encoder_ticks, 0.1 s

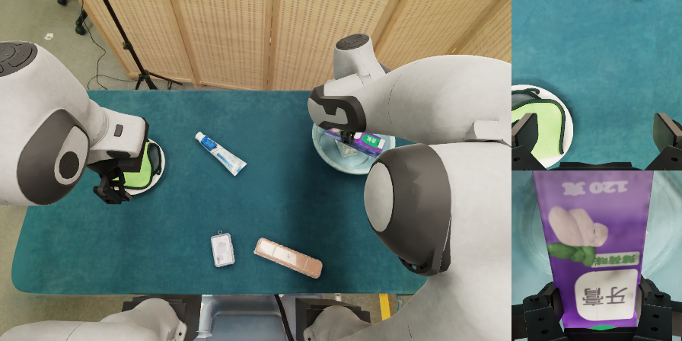R joints 5 25 -6 -115 -20 129 -94, 559 -315 97, -16 -31 -94, 89 -46 -1, 46. L joints 0 -40 0 -154 0 112 44, 323 249 301, -3 0 -100, -100 -2 3, 85. Camera 128 -23 853, 37 1 -93, 4 -100 0
2102,2331,1984,735,1819,3512,974,46,2051,1593,2044,293,2044,3325,2550,85

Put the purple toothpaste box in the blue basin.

2101,2343,1983,738,1819,3523,976,6,2051,1593,2044,293,2044,3325,2550,85
